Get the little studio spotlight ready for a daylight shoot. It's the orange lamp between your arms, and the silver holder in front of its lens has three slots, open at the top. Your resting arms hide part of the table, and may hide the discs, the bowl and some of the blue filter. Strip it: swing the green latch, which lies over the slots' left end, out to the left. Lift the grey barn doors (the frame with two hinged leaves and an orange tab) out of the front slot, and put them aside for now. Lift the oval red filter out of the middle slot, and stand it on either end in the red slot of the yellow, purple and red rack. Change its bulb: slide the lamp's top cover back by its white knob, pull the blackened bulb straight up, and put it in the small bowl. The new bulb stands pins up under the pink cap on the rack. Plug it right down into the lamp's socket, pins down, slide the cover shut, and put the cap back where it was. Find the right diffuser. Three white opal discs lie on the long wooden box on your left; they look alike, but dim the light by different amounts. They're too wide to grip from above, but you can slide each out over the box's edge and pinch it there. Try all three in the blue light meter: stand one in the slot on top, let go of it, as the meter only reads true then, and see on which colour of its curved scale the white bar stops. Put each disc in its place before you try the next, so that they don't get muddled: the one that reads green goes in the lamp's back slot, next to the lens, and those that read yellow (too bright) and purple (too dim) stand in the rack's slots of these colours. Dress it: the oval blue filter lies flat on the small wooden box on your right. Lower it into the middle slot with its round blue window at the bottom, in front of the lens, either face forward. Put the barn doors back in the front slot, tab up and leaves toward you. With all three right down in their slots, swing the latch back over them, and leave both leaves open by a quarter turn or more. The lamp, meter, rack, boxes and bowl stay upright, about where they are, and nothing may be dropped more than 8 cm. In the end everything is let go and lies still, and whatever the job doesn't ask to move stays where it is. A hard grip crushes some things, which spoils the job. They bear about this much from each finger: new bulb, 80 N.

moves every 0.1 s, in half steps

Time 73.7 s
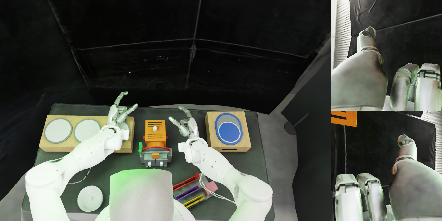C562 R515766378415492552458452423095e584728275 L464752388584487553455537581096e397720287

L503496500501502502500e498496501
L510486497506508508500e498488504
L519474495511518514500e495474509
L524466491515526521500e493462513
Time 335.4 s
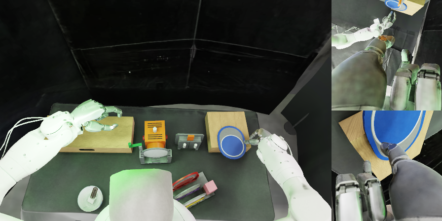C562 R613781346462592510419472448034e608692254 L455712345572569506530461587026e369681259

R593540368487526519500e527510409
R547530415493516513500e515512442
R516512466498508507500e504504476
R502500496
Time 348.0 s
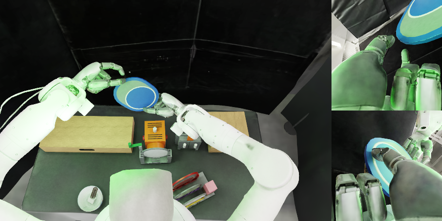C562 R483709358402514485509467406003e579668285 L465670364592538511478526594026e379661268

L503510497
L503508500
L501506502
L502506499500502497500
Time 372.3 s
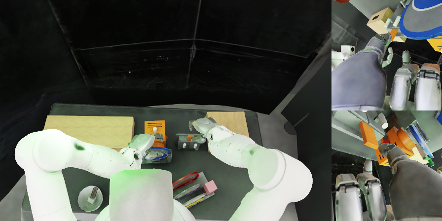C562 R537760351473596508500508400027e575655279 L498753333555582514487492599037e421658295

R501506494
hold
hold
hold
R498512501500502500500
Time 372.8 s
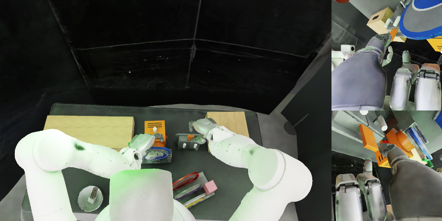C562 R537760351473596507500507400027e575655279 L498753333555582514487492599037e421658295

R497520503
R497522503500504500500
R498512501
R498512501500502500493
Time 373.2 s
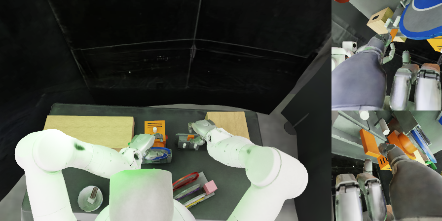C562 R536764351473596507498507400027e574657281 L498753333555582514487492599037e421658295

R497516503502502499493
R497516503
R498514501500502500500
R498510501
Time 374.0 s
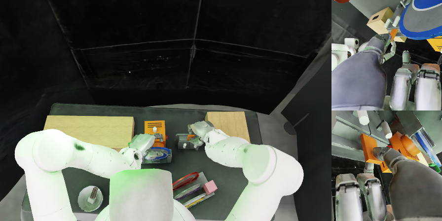C562 R536767352474596508496507400006e573659283 L498753333555582514487492599037e421658295

hold
R500488500
R500476500
R501470502
R500472500
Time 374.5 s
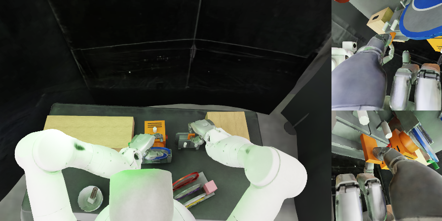C562 R536763351474596508496507400006e573657281 L498753333555582514487492599037e421658295

R500480500
R500492500
hold
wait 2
L487498503501504504500e492492493
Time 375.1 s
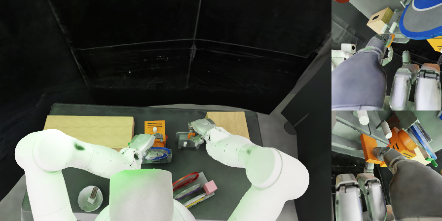C562 R536761351474596508496507400006e574656280 L497753334555583514487492599037e420657294

L451496506500510513500e472474479
L410492506497516518500e449458459
L380486495492520519500e431448440
L369484475485520517500e422448427
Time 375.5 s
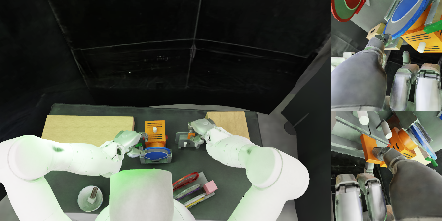C562 R536761351474596508496507400006e574656280 L477751333544590503501496600037e410649285

L377482453478518510500e422458419
L400482440476516502500e429472421
L431484440479512496500e446484436
L463490461486506496500e467492460
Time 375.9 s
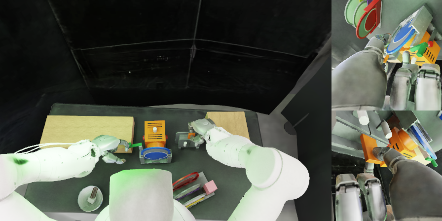C562 R536761351474596508496507400006e574656280 L458748321542589484511512599037e397644271

L487494484493502498500e487498484
L499498496
hold
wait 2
R496498495e500498497
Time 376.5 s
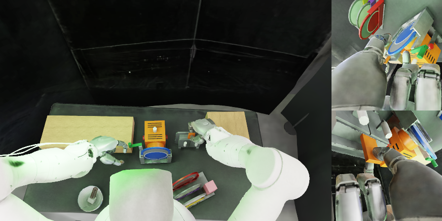C562 R536761351474596508496507400006e574655280 L457748320543589483512514598037e396643270

R485490484493498495497e501488492
R473480470488496489497e500476482
R468468454488494482497e499466473
R471460441486490473497e498460463
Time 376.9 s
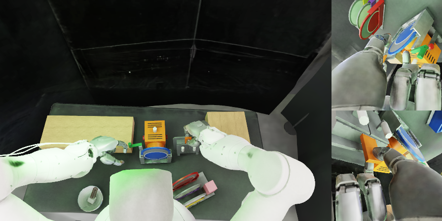C562 R531758345482598500498500400006e574651277 L457748320543589482512514598037e396643270

R475454435488488466497e497458458
R487452433491486461497e497458456
R501448435497486456497e498462453
R511448444503486456497e499466454
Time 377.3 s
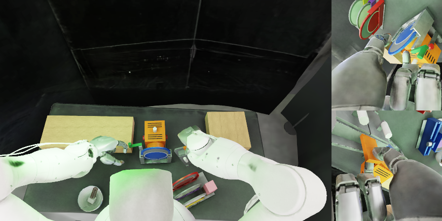C562 R529746329515599494508492401006e573642267 L457748320543589482512514598037e396643270

R517452458506486459497e498472460
R517460471506490467497e498480468
R510474484505494481497e499488480
R505490496502498493497e499496493
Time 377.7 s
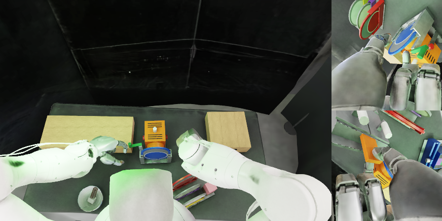C562 R531739323534594498513493401006e573638261 L457748320543589482512514598037e396643270

hold
hold
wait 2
R494500499501500502497e498500501
R473502499503500510497e494498502
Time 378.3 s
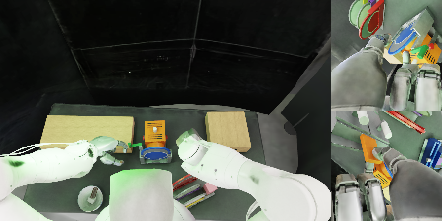C562 R531739324534594499512494401006e573638261 L457748320543589482512514598037e396643270

R446504497503500523497e488498507
R426504498502502532497e483496511
R413500498505504537497e477496513
R409496496507506541497e476496515
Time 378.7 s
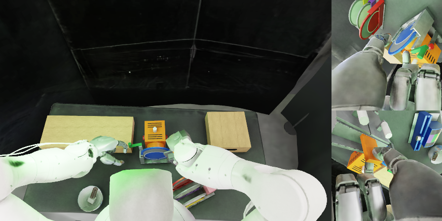C562 R516739323512599501511500401006e569637263 L457748320543589482512514598037e396643270

R411492498507508541497e476498515
R418488500506510539497e474498516
R429484501508510535497e476498512
R444484501507510528497e480498511
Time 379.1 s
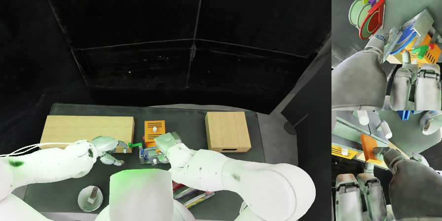C562 R497737323481598508501508400006e564637266 L457748320543589482512514598037e396643270

R460488502505508522497e484500508
R477494500503504513497e491500505
R492498499e497500503
hold
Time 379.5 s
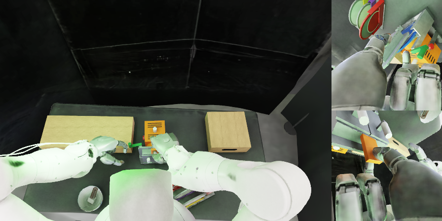C562 R493735324474596510498510401006e562637267 L457748320543589482512514598037e396643270

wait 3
R500500503
R499502506
R501502507
R502502506497500500497
R502502506
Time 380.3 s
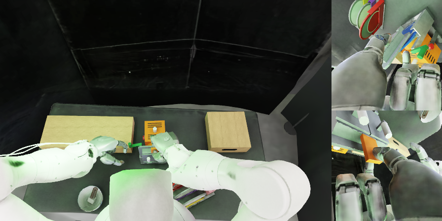C562 R493736325474596509498509400006e562637268 L457748320543589482512514598037e396643270

R502502509
R502502509
R502502506
R501502504499500498497
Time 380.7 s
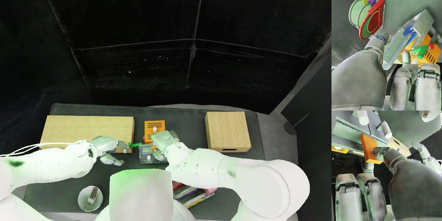C562 R494736326474596509498509400006e562638268 L457748320543589482512514598037e396643270

hold
hold
hold
hold
R500504500
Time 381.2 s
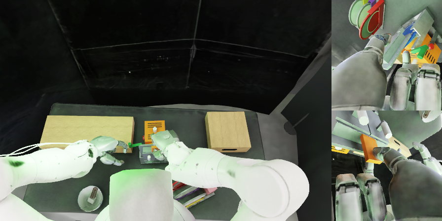C562 R494736326474596509498508400006e562638269 L457748320543589482512514598037e396643270

R500508500
R500510500
R501512502
R501512502
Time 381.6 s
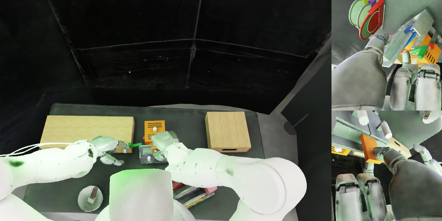C562 R494738326474596509498508400006e561639270 L457748320543589482512514598037e396643270

R500512500
R500512500
R501512502
R501518502
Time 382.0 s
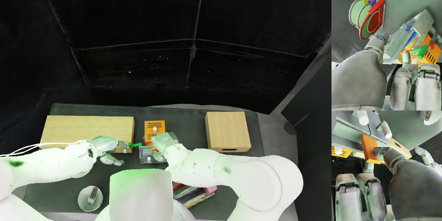C562 R494741326474596508498508400006e560639272 L457748320543589482512514598037e396643270

R501526502
R501520502
R500518500e478500508
R500522500e475500510
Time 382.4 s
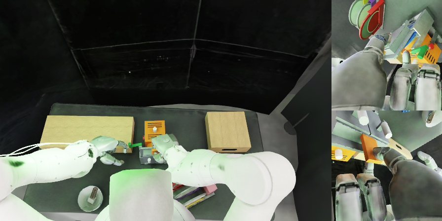C562 R494746326474596509498508400006e557641275 L457748320543589482512514598037e396643270

R501522502
R501518502
R500518500
R500518500
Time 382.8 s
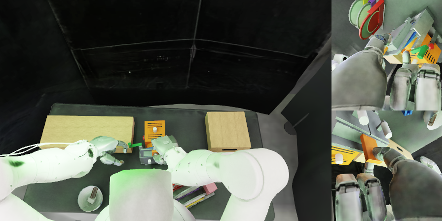C562 R494750326474596509498508400006e554643277 L457748320543589482512514598037e396643270

R500514500
R501512502
R501512502
R500512500
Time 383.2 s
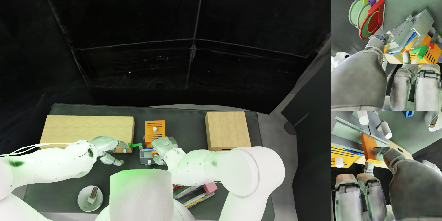C562 R494753326474596509498508400006e553644279 L457748320543589482512514598037e396643270

R500510500
R501510502
R501508502
R501506502
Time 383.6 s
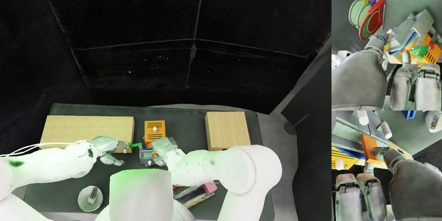C562 R494754326474596508498508400006e552645281 L457748320543589482512514598037e396643270

R501506502
R500508500
R500508500
R501508502
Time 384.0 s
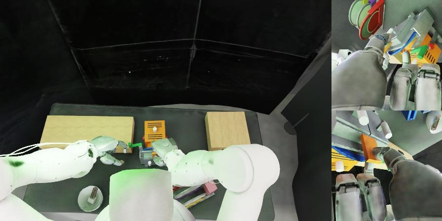C562 R494756326474596508498508400006e552646282 L457748320543589482512514598037e396643270

R501506502
R500506500
R500508500
R501508502
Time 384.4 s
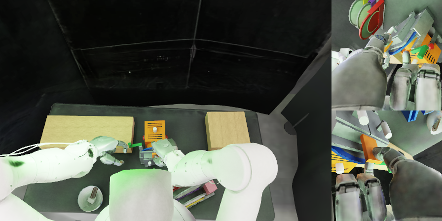C562 R494757326474596509498508400006e551647283 L457748320543589482512514598038e396643270

R501508502
R501504502
hold
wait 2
R500500500499500498516
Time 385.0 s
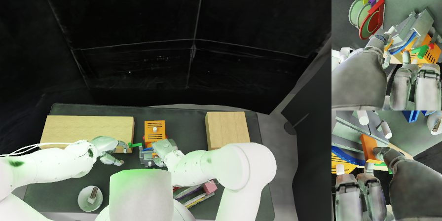C562 R494758326474596508498508400007e551648283 L457748320543589482512514598038e396643270

R500500500499500498516
R500500500500500500511
hold
hold
